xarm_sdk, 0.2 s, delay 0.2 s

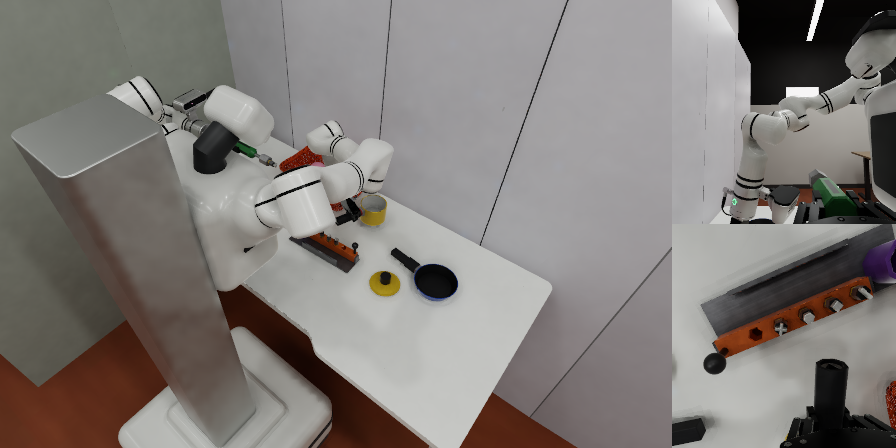R 395 -61 79, 23 -8 -97, 33 94 0, 26. L 218 195 323, 1 -99 11, -100 -1 -1, 28. Camera -392 -618 1027, 55 43 -72, 62 -79 0
right.set_servo_cartesian([394.8, -60.7, 78.8, 180.0, 14.3, 160.6])
right.set_gripper_position(357)
left.set_servo_cartesian([217.9, 194.6, 323.4, -3.4, -83.9, 93.9])
left.set_gripper_position(384)

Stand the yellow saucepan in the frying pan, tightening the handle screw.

right.set_servo_cartesian([400.0, -64.0, 92.1, 180.0, 15.0, 160.4])
right.set_gripper_position(0)
left.set_gripper_position(8)
